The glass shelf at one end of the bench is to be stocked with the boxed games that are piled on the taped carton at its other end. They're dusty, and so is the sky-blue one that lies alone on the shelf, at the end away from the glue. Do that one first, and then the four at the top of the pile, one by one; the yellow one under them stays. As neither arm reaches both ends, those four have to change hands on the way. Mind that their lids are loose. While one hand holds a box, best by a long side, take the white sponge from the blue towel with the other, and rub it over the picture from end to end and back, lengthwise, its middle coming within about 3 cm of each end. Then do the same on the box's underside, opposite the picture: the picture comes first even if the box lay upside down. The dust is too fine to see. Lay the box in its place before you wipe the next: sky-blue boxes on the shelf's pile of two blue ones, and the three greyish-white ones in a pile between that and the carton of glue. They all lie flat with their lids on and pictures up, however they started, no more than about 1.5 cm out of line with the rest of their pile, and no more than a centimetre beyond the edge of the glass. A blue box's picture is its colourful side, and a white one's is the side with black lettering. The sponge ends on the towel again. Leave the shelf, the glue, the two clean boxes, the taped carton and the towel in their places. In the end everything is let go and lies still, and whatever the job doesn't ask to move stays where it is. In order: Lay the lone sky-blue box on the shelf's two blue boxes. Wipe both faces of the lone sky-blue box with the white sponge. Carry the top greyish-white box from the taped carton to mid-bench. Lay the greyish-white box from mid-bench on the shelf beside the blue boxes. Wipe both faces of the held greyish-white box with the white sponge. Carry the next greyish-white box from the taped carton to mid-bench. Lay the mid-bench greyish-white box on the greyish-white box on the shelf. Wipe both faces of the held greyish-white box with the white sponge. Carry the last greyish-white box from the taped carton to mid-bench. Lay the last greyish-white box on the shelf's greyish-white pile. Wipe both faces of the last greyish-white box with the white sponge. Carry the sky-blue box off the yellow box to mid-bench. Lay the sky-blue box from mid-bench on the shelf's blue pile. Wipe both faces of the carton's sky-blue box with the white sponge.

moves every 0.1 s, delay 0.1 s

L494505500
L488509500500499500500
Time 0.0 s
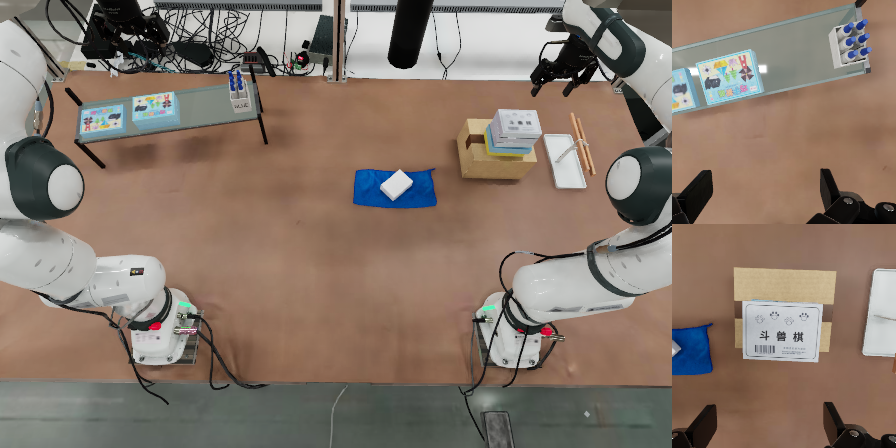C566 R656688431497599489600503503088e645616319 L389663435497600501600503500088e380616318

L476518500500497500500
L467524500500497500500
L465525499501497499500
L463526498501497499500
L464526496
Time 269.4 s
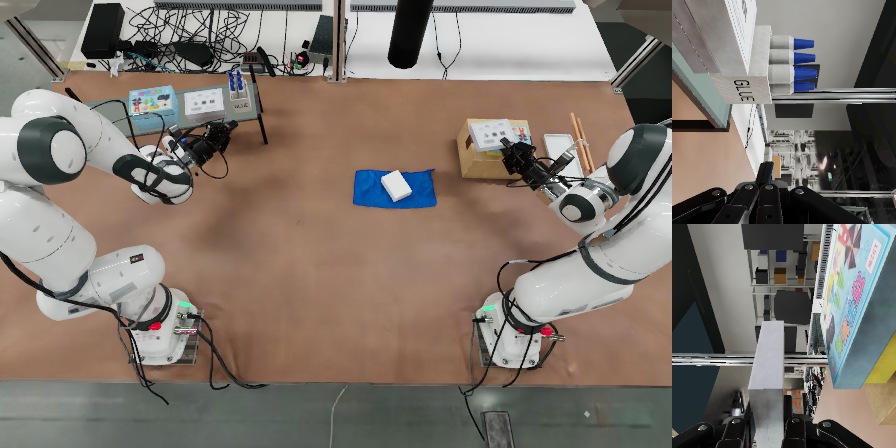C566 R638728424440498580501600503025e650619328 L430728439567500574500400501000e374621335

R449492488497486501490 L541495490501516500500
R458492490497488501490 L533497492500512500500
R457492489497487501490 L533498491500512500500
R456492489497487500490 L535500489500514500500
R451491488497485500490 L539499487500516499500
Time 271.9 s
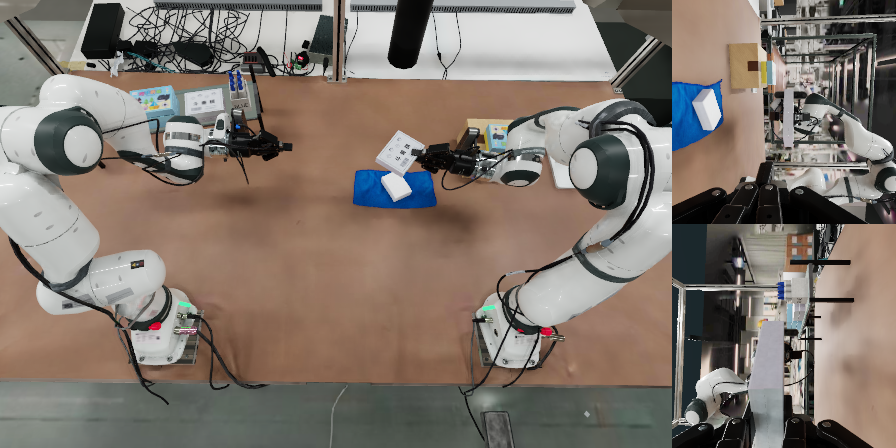C566 R564722406401497514498600503025e635621333 L476723412600504497504400500000e377627345

R454501482497478497490 L518492478499519495500
R452502481497477497490 L517491477499520496500
R454502483497478497490 L516491479499519496500
R455503483498478497490 L513491480499519495500
R455503483498478497490 L512491480499519495500
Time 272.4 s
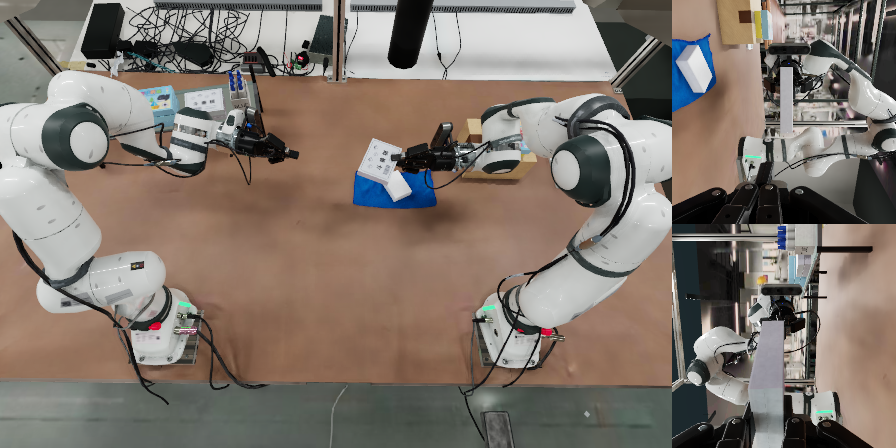C566 R547720400400497491497600502025e629624337 L481722403596505474505400499000e378630349

R459503484498479497490 L510492482498518495500
R458503484498478496490 L508493486498515495500
R458503484498478496490 L506493489498512495500
R461503486498479496490 L504493491498509495500
R464504488499481496490 L502494494498506496500
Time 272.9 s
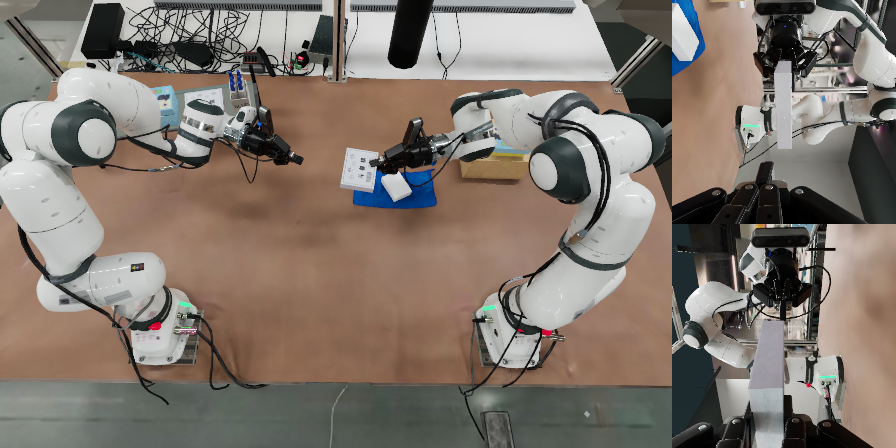C566 R532719393405497468496600501025e622629342 L484721398590504458504400499000e379633353

R470505491499483496490 L501494495498505496500
R475505493499485496490 L500494496499504496500
R480505494499487496490 L500494496499503496500
R484505495499489495490 L500494497498503496500
R488505495499490495490 L500494496498503496500
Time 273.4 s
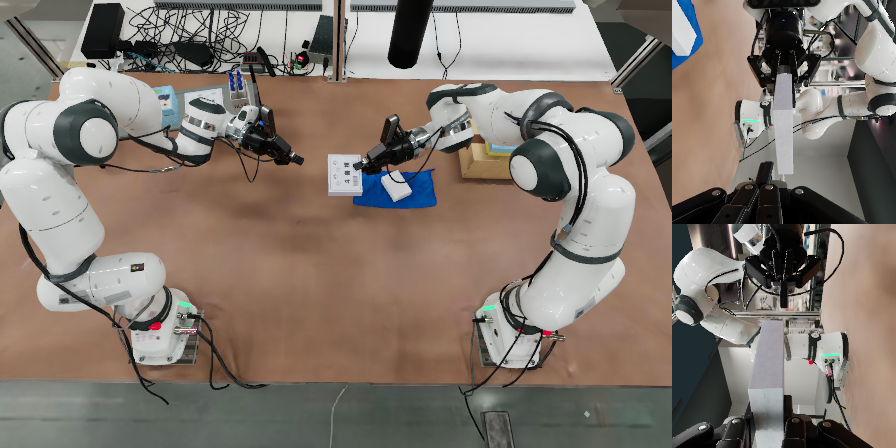C566 R521719390412496453496600500025e616634347 L484720398589504455504400499000e379634354

R489504496499491495490 L500494496498503496500
R490503496500492495490 L500495496499503496500
R490504496500492495490 L500495496499502496500
R490504495500492495490 L500495497499502496500
R491504495499493495490 L500494497499502496500
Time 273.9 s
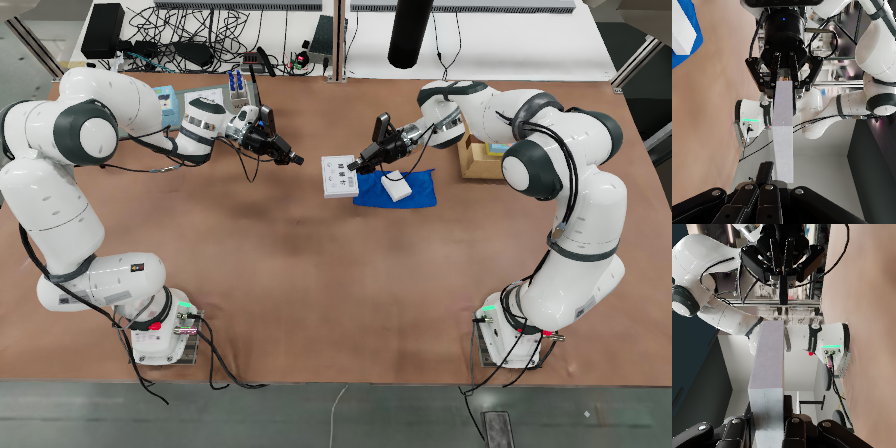C566 R517718389415497447496600500025e614637349 L484720397589504455504400499000e379634354

R494505496499494495490 L500494497499502496500
R497506497499495495490 L500494497499502496500
R499506498500496495490 L500494497499502496500
R499505498500496496490 L500494497499502496500
R499504498500497496490 L500495497499502496500
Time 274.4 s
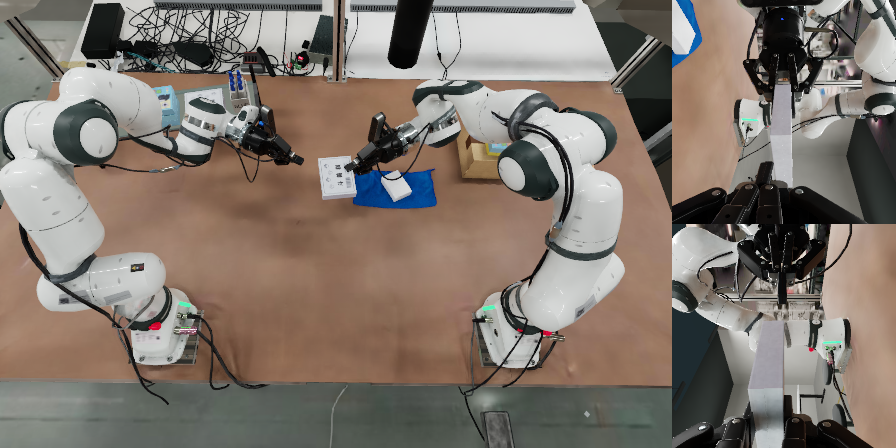C566 R515718389417497445496600500025e613638350 L484720397589503455503400499000e379634354

R500504498500497496490 L500497499499502497500
R500505498500497495490
R500505498500497495490
R500505498500497495490
R500505498500497495490
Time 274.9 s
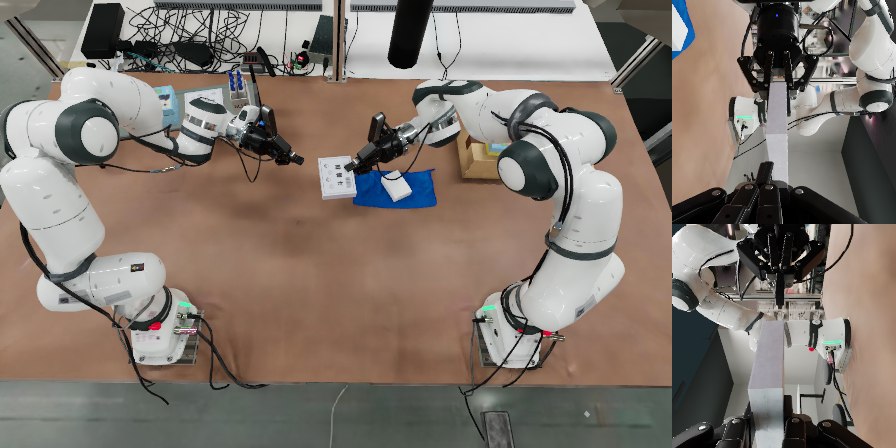C566 R515718389417497444496600500025e613639350 L484719397588501453501400500000e379635355

R500505498500497495490
R499504499500497496490
R498503500500498497490
R498503501
R499504501
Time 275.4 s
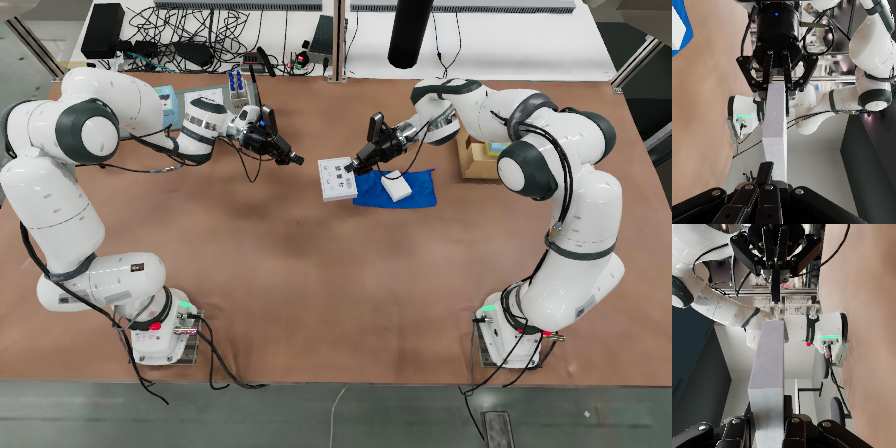C566 R515718388418499442499600499025e612639350 L484719397588501453501400500000e379635356

R500504501
R500503501
R500503501
hold
hold
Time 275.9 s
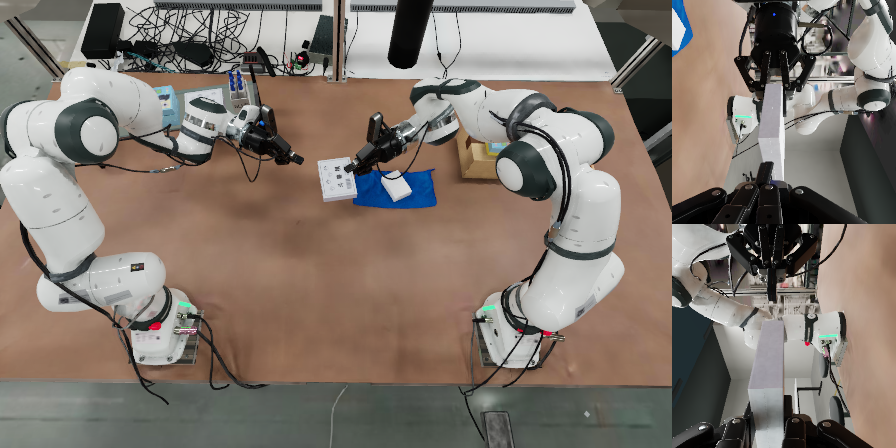C566 R515719388419499442499600499025e612639350 L484719397588500453501400500000e378635356

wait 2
L502501498500500500540
L504501496500500500540
L510501493500500500540
L514502490500499500540
L519503487500499500540
